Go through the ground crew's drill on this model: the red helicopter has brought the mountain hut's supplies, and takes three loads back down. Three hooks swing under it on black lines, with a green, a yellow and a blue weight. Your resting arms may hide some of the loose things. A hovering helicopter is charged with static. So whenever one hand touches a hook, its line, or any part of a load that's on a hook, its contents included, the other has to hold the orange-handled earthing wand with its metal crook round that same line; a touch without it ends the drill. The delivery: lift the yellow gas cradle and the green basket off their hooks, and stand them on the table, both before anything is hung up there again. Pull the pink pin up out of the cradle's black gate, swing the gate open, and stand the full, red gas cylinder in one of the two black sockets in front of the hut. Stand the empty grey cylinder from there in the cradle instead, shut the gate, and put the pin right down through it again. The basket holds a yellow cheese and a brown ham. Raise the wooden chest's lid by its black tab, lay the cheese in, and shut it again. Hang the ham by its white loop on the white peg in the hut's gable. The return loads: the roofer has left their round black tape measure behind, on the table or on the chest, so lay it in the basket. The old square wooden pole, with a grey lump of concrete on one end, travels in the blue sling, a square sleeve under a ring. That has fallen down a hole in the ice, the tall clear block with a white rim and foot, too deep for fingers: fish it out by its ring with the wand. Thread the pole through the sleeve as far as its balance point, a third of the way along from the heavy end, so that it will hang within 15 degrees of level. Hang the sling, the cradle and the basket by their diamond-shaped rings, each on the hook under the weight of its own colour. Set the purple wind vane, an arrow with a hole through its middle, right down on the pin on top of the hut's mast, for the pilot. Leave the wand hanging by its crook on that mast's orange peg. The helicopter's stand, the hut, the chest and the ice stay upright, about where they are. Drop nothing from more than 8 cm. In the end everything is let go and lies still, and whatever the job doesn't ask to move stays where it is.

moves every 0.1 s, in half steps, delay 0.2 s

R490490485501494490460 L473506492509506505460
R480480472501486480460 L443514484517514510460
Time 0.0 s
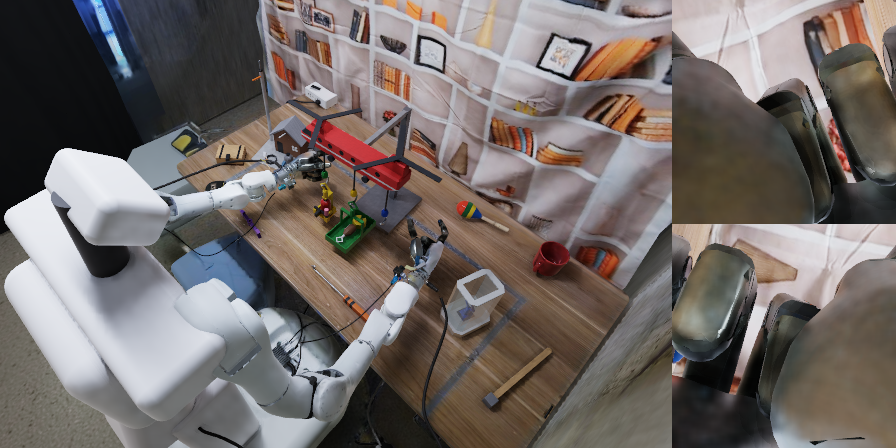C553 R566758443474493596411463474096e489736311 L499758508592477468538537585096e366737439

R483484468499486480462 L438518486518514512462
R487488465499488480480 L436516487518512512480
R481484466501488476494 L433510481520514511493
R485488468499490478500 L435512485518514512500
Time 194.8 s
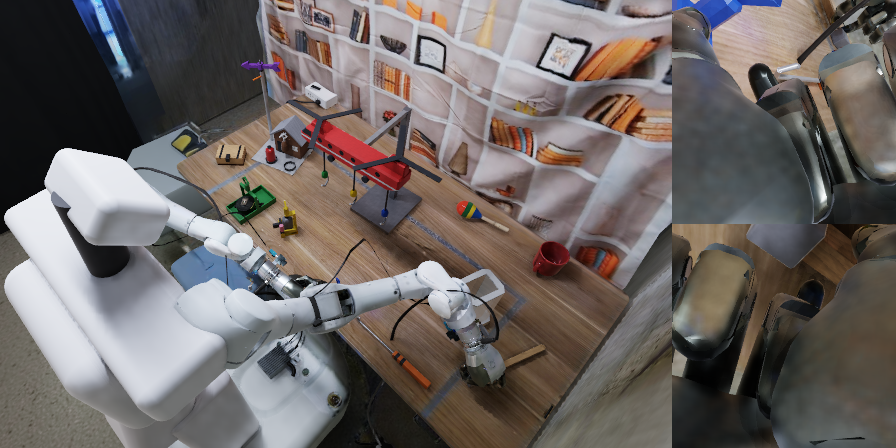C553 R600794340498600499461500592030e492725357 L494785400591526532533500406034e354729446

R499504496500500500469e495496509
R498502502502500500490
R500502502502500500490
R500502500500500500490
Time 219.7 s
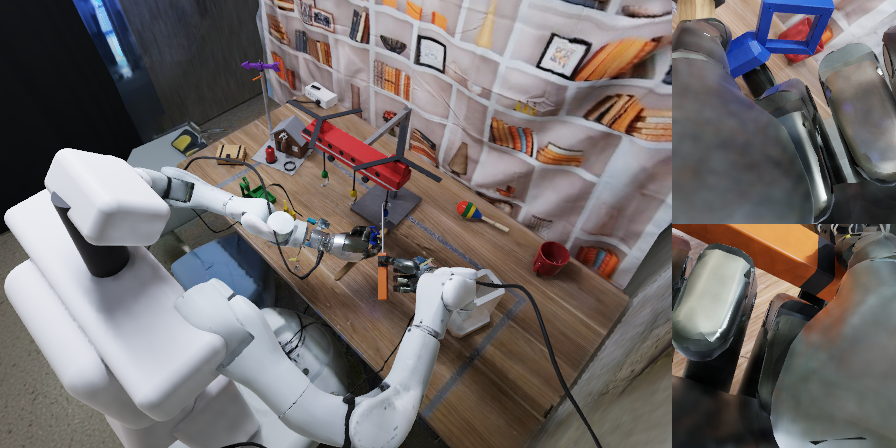C553 R531743400411533532459413473014e514699289 L529756430566525571574498433013e384727453

L517494520
L517498518
L517502518
L514510516
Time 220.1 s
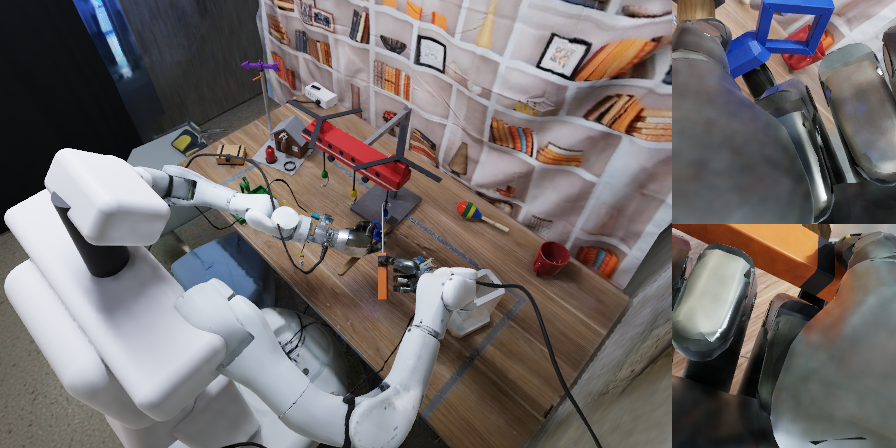C553 R531743400411533532459413473014e514699289 L532755434566525571574498433013e386726453

L512514513
L507514507
L505512503
L504512501
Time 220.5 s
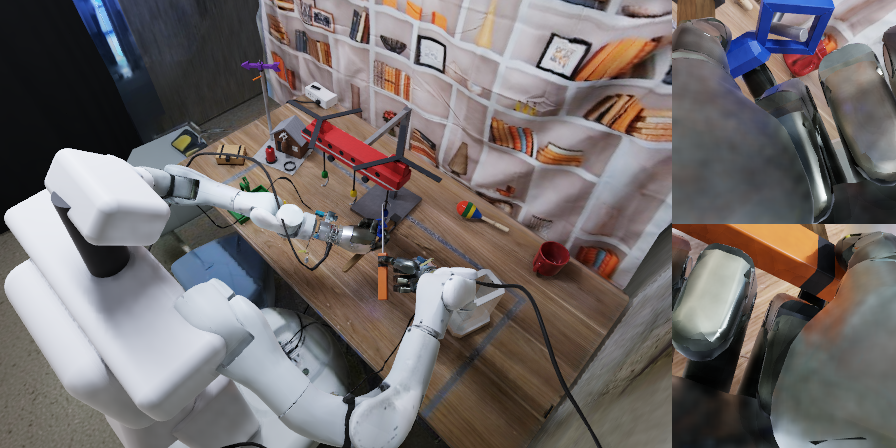C553 R531743400411533532459413473014e514699289 L534758437565525571574498433013e387726453

L506514503
L504512501
L502512500
L501512496
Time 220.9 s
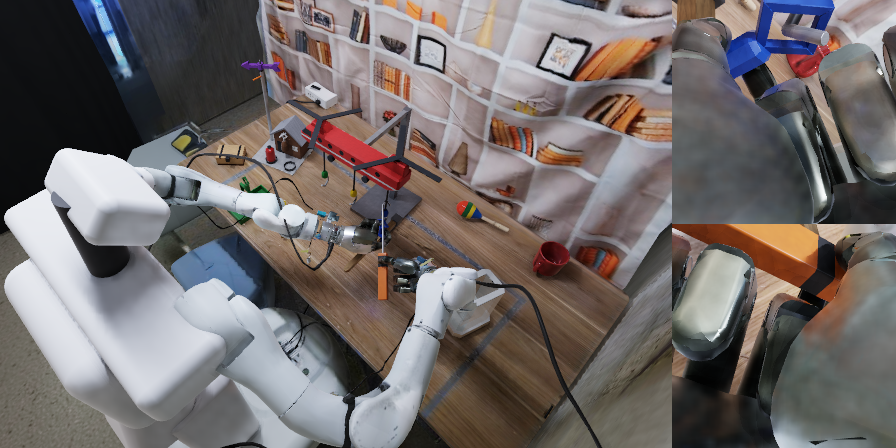C553 R531743400411533532459413473014e514699289 L535759438565525571574498433013e388726453

L499510494
L497508494
L497506494
L497504496
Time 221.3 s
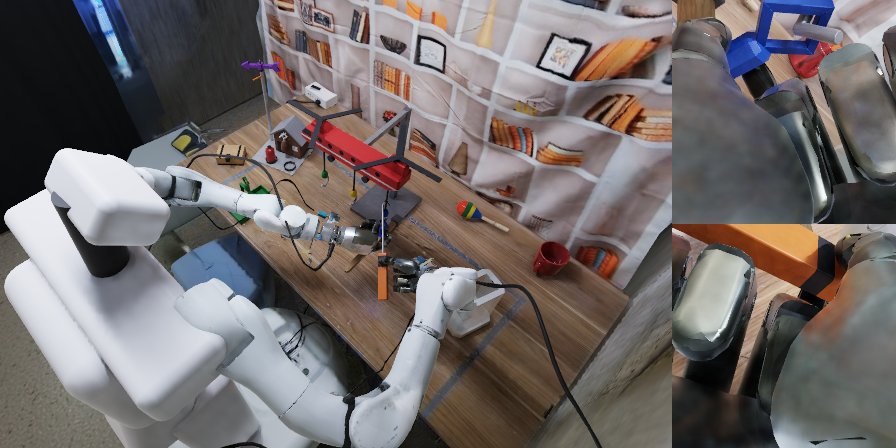C553 R531743400411533532459413473014e514699289 L536760438565525571574498433013e388727453

L497504496
L497506496
L497506496
L497504496
L497504496
L497504496
L497504496
L497504496
L497504496
L499504496
L499502496
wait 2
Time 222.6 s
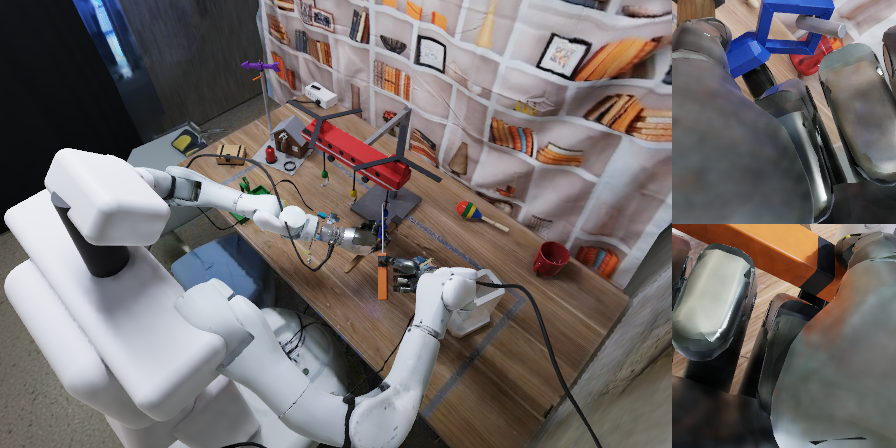C553 R531743400411533532459413474014e514699289 L535761438566525571574498433013e388727453

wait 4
L500500500500500500526
L500500500500500500526
L500500500500500500518
hold
hold
